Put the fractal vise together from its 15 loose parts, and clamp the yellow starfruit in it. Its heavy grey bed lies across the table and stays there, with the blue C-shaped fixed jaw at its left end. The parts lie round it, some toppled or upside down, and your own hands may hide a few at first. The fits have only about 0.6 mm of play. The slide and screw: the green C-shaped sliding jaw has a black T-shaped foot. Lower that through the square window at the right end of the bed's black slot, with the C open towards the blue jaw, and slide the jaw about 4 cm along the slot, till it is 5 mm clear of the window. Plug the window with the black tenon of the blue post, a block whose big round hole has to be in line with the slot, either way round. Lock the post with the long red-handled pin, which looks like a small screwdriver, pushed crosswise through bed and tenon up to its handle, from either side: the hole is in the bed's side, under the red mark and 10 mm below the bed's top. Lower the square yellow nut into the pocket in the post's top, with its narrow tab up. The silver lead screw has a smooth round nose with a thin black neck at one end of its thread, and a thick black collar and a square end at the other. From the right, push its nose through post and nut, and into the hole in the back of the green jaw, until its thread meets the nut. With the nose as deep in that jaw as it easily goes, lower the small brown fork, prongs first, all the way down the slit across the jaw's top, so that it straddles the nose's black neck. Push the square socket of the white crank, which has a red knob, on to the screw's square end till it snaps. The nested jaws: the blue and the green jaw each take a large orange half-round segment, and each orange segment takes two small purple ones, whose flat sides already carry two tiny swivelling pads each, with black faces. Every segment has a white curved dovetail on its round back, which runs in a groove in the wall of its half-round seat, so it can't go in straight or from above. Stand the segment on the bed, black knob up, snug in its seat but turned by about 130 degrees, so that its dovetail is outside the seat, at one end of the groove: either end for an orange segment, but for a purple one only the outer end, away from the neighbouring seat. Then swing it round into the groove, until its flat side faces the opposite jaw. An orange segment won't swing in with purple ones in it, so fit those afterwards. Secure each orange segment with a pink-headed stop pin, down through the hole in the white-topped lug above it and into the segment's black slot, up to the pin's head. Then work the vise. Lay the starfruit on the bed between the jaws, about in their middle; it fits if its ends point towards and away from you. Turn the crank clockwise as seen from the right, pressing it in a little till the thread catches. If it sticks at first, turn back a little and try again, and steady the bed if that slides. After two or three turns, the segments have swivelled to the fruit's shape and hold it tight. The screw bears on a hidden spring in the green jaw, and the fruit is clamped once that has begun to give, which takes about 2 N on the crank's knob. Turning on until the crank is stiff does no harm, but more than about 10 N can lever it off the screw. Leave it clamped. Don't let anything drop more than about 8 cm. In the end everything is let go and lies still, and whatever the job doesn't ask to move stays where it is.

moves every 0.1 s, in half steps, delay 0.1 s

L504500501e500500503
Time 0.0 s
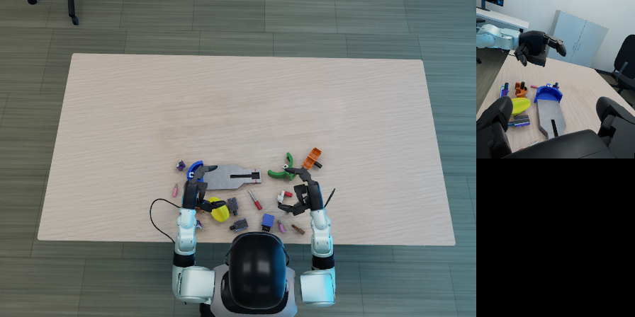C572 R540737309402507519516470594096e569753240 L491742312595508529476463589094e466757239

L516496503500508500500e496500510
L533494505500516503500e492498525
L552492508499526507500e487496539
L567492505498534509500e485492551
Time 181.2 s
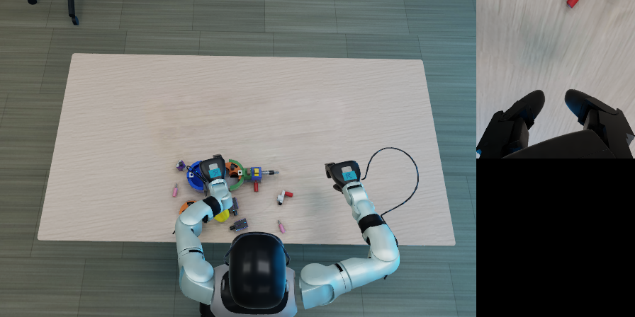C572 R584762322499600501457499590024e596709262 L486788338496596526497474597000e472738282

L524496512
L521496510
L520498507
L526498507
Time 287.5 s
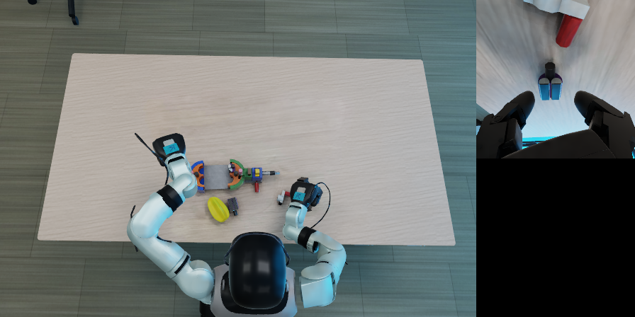C572 R568786314549587505498495600047e574745264 L459734331499600501482499598000e450693276

R510516479490506499505
R509514484493504499505
R507508492496502499505
R503502497498502499505
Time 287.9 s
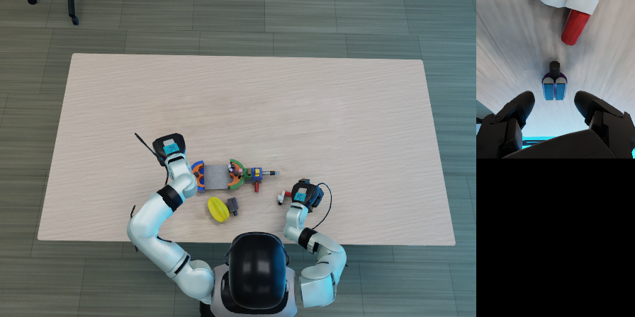C572 R569787312550587502500498600047e574746263 L459734331499600501482499598000e450693276

R500502497498500499505
R500502497500500500505
R501502498500500500505
R500502500500500500505
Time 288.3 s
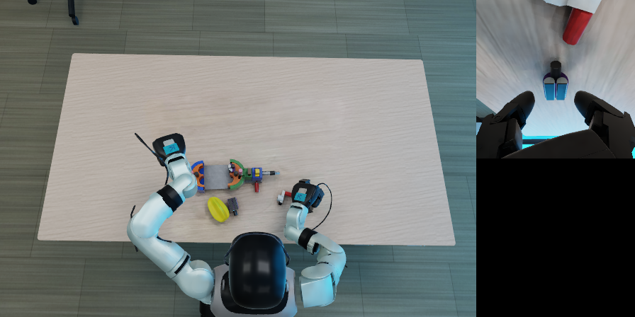C572 R570787312550586501501498600047e574746263 L459734331499600501482499598000e450693276

R500500500500500500505
R500500500500500500505
R500500500500500500505
R500500500500500500505
R501504498500500500505
R501506498500502500505
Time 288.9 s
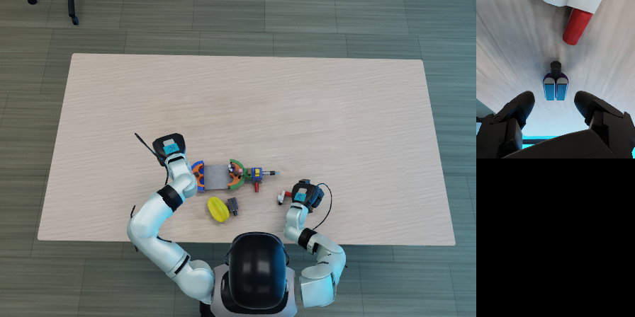C572 R570787312550586501500498600047e573746262 L459734331499600501482499598000e450693276

R504516498499504502505
R505524497497506500505
R508528497497506500505
R511528496498504499505
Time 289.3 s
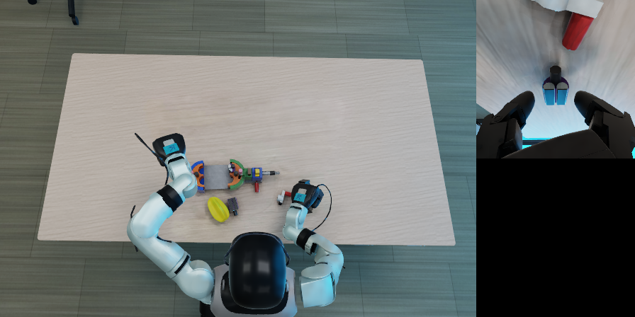C572 R570790312550586501502498600047e572747262 L459734331499600501482499598000e450693276

R510522498497504500505
R507518498497502500505
R504510498499502502505
R501506498499500502505
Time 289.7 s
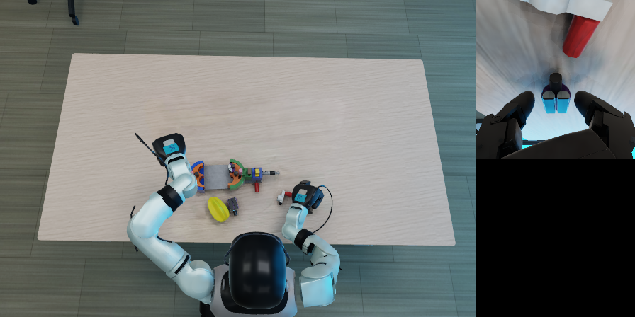C572 R571793312551586500503498600047e570748261 L459734331499600501482499598000e450693276

R500504497499500502460
R498504496499500502460
R500504497500500500461
R500502497499500502471
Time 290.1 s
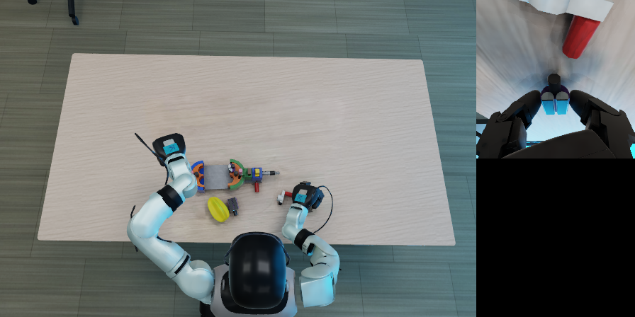C572 R571793312551586500503498600032e570749261 L459734331499600501482499598000e450693276

R500502497497502500471
R498502496497500500471
R500502497
hold
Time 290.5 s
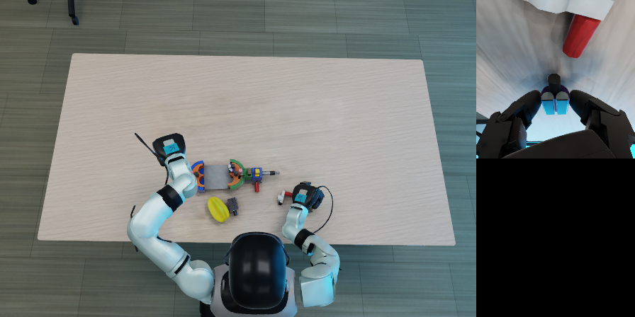C572 R571793312550586500503498600032e570748261 L459734331499600501482499598000e450693276

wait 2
R500498497
R500494497
R497484497500500503490
R493472499502500504490
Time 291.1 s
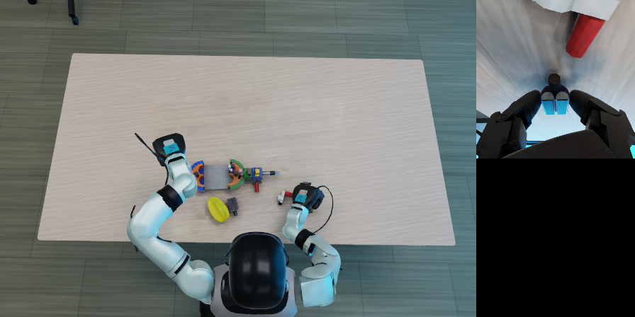C572 R571793311550587497504501600032e572748261 L459734331499600501482499598000e450693276

R474460493503496518490
R458452490504492530490
R433456479501486551490
R416466469498484564490
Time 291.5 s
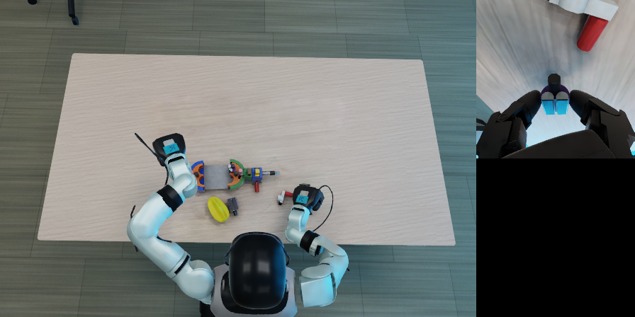C572 R568788308539592496501504600032e576746260 L459734331499600501482499598000e450693276

R402472463494484577490e518508449
R400472466499484581490e509512444
R400470469500484582490
R400468472500484582490
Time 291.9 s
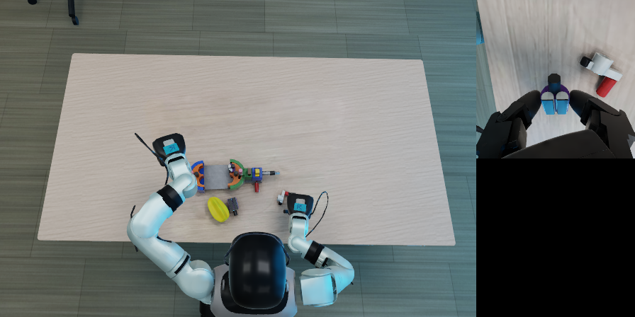C572 R552786299497600491489509599032e579747251 L459734331499600501482499598000e450693276

R400470469498484582490
R401472468498484582490
R406482469497486580490
R410490470498486575490
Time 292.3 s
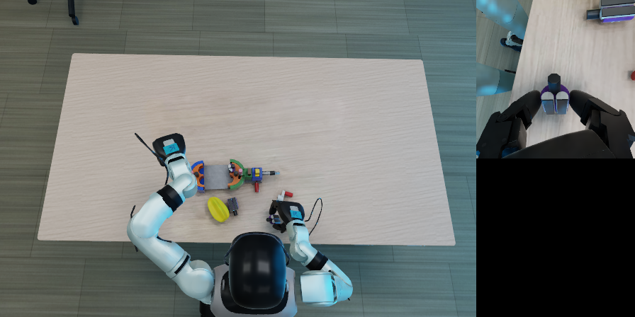C572 R535784291452586483477506597032e578749242 L459734331499600501482499598000e450693276

R435508478498490557490
R455520485500494543490
R477520493500498524490
R489514498500500513490
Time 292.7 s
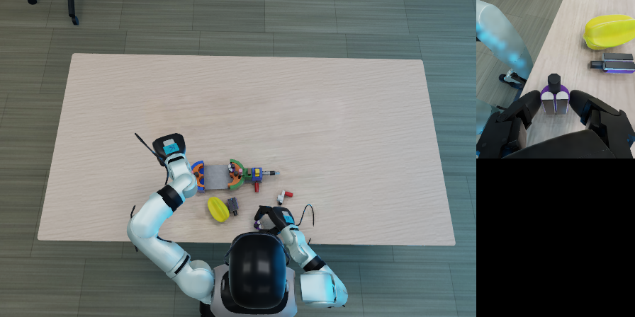C572 R524787287429567478469499595032e575750238 L459734331499600501482499598000e450693276

R494508500500502506490
R495504503
R496504502
R496502502
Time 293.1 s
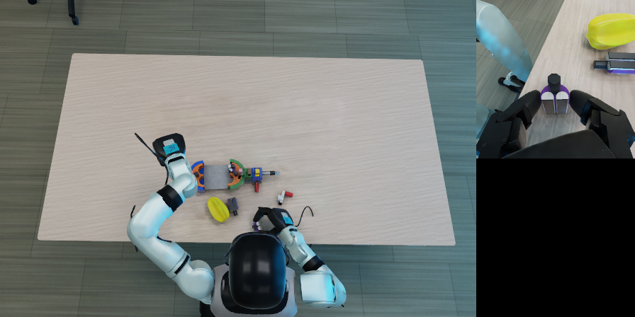C572 R524789287428566477469499595032e574751238 L459734331499600501482499598000e450693276

R495500503
R495500503
R496500502
hold
